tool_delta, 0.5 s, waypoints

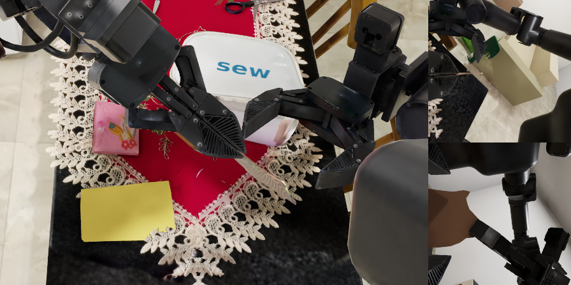R 166 541 321, -70 -15 -70, -71 26 66, 103. L 113 508 317, 81 52 -28, -53 42 -73, 1. Camera 697, 16 84 52, 98 -18 0

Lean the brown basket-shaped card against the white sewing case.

R512446396448501499500 L467451521492482462499
